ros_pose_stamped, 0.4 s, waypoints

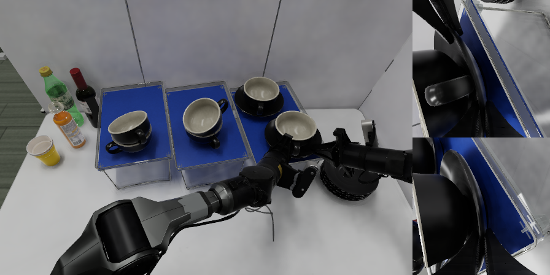R 402 -282 165, 58 62 -53, -33 -41 -85, 4. L 389 -188 162, 71 -46 -54, -43 32 -84, 5. Camera 1 8 732, 61 0 -79, 0 -100 0
right_pose: {position: {x: 0.4023, y: -0.2824, z: 0.1645}, orientation: {x: -0.818, y: 0.307, z: -0.188, w: 0.448}}
right_gripper: {position: 0.0044}
left_pose: {position: {x: 0.3894, y: -0.1876, z: 0.1620}, orientation: {x: -0.407, y: 0.776, z: -0.419, w: 0.236}}
left_gripper: {position: 0.0051}

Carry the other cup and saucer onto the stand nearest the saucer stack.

right_pose: {position: {x: 0.4034, y: -0.2803, z: 0.1579}, orientation: {x: -0.812, y: 0.329, z: -0.182, w: 0.447}}
right_gripper: {position: 0.0000}
left_pose: {position: {x: 0.3914, y: -0.1913, z: 0.1567}, orientation: {x: -0.408, y: 0.774, z: -0.428, w: 0.225}}
left_gripper: {position: 0.0000}
